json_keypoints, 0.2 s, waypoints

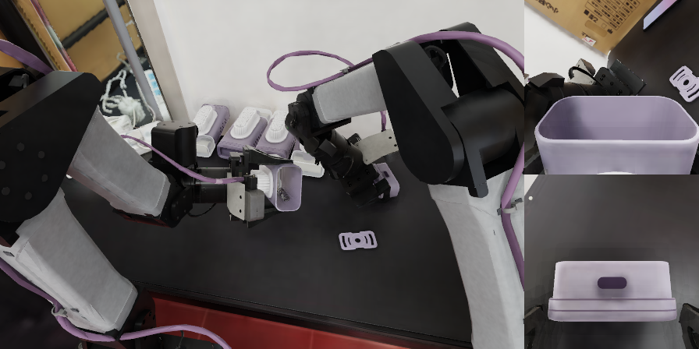R 375 -107 29, 22 -60 -77, -93 -36 1, 89. L 267 56 128, 25 -95 -19, -62 -1 -78, 72. Camera -81 0 562, 64 17 -75, 16 -98 -8
{"right": {"points": [348.1, -35.6, 121.0, 425.6, -88.0, 28.4, 324.3, -127.0, 29.2]}, "left": {"points": [236.2, 170.3, 150.5, 238.0, 55.8, 92.2, 295.1, 56.9, 164.0]}}

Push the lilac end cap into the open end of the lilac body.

{"right": {"points": [348.3, -38.4, 116.4, 426.2, -91.2, 23.9, 323.6, -129.7, 24.5]}, "left": {"points": [236.0, 170.2, 150.5, 250.4, 56.0, 108.2, 282.2, 56.6, 148.1]}}
